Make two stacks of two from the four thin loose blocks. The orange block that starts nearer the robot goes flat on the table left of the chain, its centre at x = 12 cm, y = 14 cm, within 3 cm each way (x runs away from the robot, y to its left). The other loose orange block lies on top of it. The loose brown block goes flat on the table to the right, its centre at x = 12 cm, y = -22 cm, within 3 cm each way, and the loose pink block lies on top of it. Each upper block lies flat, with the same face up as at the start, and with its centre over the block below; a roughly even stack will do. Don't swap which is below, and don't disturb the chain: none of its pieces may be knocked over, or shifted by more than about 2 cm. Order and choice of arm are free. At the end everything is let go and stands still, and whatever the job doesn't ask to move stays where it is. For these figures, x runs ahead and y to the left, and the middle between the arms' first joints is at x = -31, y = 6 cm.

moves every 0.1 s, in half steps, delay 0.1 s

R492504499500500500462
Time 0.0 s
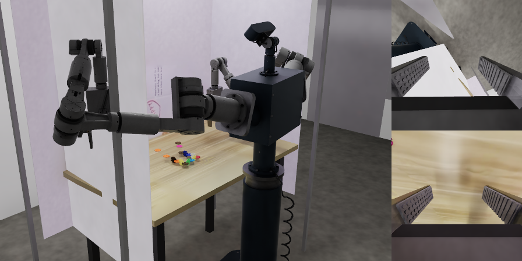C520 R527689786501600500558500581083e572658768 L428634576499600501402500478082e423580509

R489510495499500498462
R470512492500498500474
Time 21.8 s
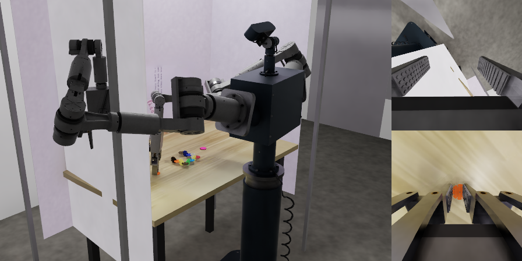C520 R456707684491600500509500600019e529628717 L428634576499600501402500478082e423580509

hold
hold
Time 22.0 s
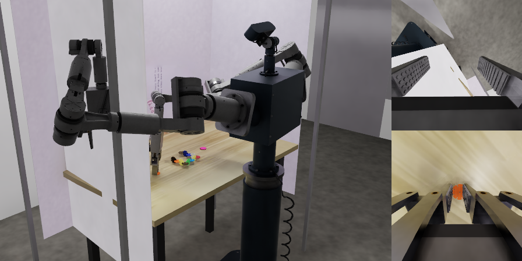C520 R456707684491600500509501600019e529628717 L428634576499600501402500478082e423580509

hold
R500492500500500500526
R500484500500500500526
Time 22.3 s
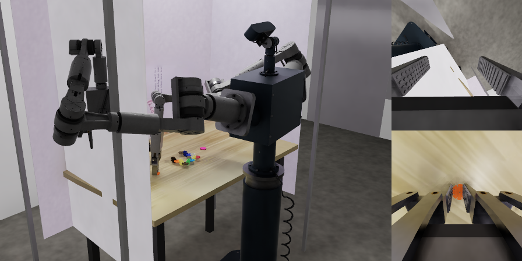C520 R456707684491600500509500600026e529628717 L428634576499600501402500478082e423580509

R498480501500500500519
R497480500e491478509
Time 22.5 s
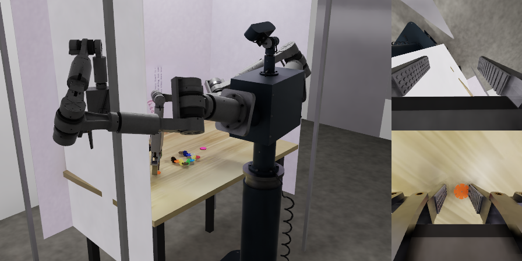C520 R456706685492600501509500600044e528627717 L428634576499600501402500478082e423580509

R497488500e493482507
R498496504
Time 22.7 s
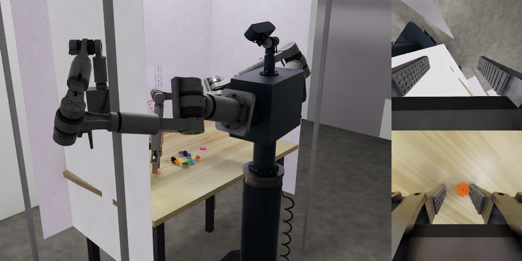C520 R456704684492600500509501600044e528625718 L428634576499600501402500478082e423580509

hold
hold
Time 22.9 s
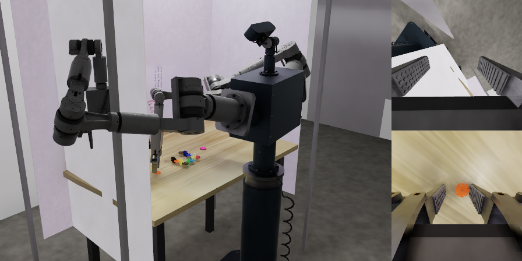C520 R456704684492600500509501600044e528625719 L428634576499600501402500478082e423580509

hold
R499492506
R500486510
R497482534
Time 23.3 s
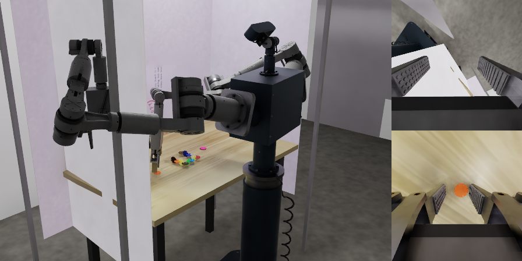C520 R456703686492600501509500600044e528625720 L428634576499600501402500478082e423580509

R496480555
R494484581e501490566
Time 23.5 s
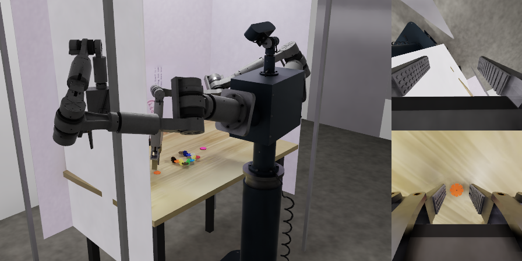C520 R455700692491600501509500600044e528624724 L428634576499600501402500478082e423580509

R493486596e505490575
R491492620502502503500
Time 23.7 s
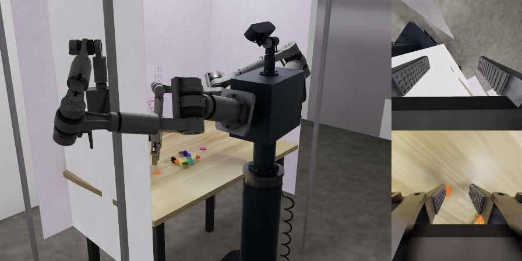C520 R455699702491600501509500600044e528624732 L428634576499600501402500478082e423580509

R492496625
R494500628
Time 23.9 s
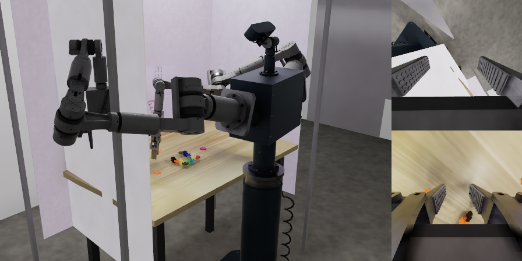C520 R454698715490599501508500600044e530623740 L428634576499600501402500478082e423580509

R493502626500504500500
R494508618
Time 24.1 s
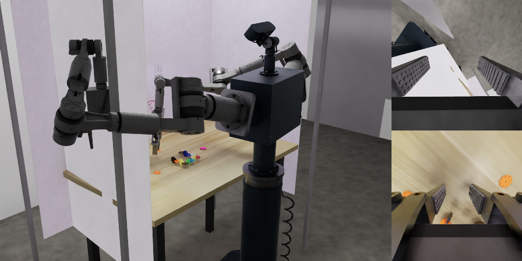C520 R453698728490599501509500600044e531622747 L428634576499600501402500478082e423580509

R494512608501504502500
R494516591
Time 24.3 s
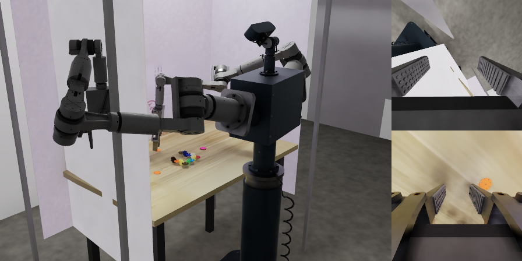C520 R452699740489599501510500599044e533621751 L428634576499600501402500478082e423580509

R498518576
R499518550
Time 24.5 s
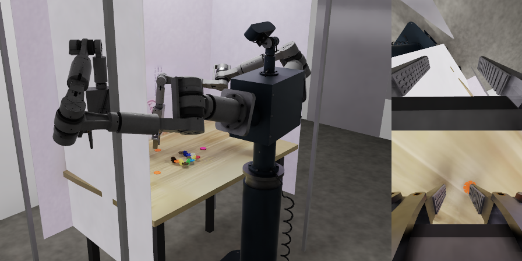C520 R452702748489599502511500599044e533621754 L428634576499600501402500478082e423580509

R500518530
R499514513
